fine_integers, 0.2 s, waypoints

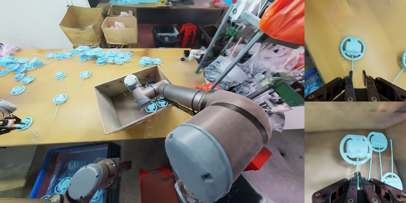R 521 61 80, 26 -15 -95, 22 -95 21, 4. L 310 922 84, 22 5 -97, 86 -48 17, 29. Camera 75 18 755, 51 -5 -86, -5 -100 3
52068,6108,8040,29099,3714,3519,387,30961,92239,8431,26187,15668,3370,2931

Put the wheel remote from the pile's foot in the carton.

52095,6193,8022,29100,3697,3554,33,30475,95131,6666,26639,14931,3590,2925
